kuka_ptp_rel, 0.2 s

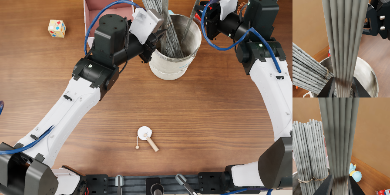R joints 3 92 76 -6 -36 -14, 473 -133 313, 73 61 -31, 65 -76 1, 19. L joints -27 89 71 -1 23 9, 402 -21 314, 61 -74 -29, -78 -63 -2, 19. Camera 24 30 894, 31 -1 -95, -2 -100 1

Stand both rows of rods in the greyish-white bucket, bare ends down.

R: PTP_REL {A1 -0.37, A2 0.93, A3 -3.60, A4 4.48, A5 -0.49, A6 0.31}
R: GRIP(15.8)
L: PTP_REL {A1 0.25, A2 1.60, A3 -5.34, A4 6.60, A5 0.39, A6 -0.15}
L: GRIP(15.3)
